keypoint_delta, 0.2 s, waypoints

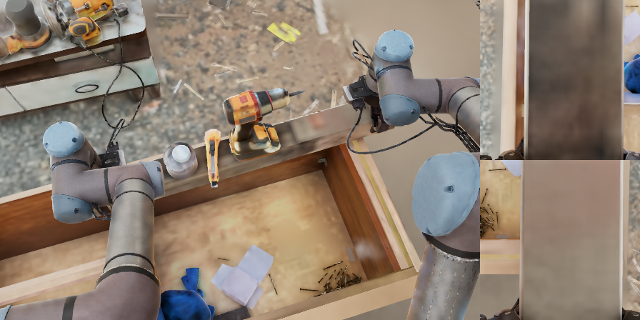R 339 1204 675, 4 100 0, -29 1 96, 78. L -339 1232 468, 4 100 0, 29 -2 -96, 78. Camera 1641, 0 91 42, 100 0 0

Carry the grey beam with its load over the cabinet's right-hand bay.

R500504499496499509502499490 L500503499498500511504500491
